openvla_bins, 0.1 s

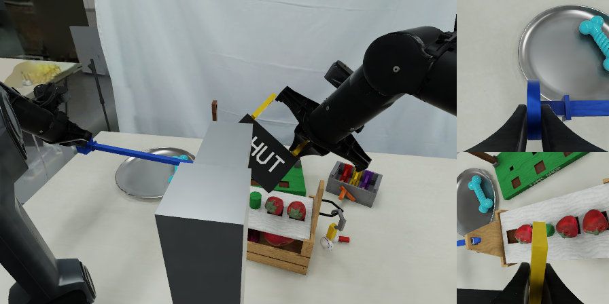R 120 -7 481, -28 39 88, 74 67 -6, 8. L -362 -27 690, 19 30 93, 95 16 -25, 10. Camera 566, 0 -83 -56

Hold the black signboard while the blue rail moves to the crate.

128 128 128 128 128 128 0 136 130 126 128 128 128 0
